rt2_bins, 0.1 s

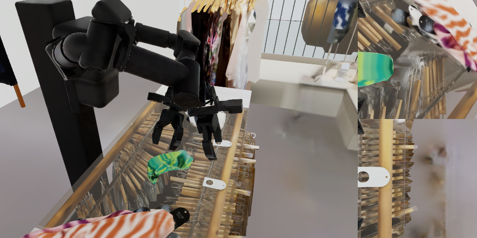R 571 -223 152, 30 0 -95, 0 -100 0, 103. L 357 -222 116, -9 -63 -77, -83 48 -29, 101. Camera 660 -958 759, -26 81 -53, 95 30 0

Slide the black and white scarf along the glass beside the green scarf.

0 128 128 128 128 128 128 0 133 137 124 133 126 129 1
